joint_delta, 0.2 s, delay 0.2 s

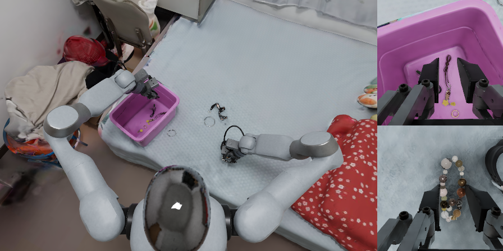R joints 34 38 -118 100 56 -24 -16, 364 -271 30, 4 16 -99, 96 -27 0, 30. L joints -38 -56 94 -67 -77 27 32, 665 146 236, 28 -41 -86, -84 -54 -2, 23. Camera -29 -13 1337, 42 -2 -91, 1 -100 2

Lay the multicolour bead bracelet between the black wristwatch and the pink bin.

R477551567520754423672494 L500500500500500500500501
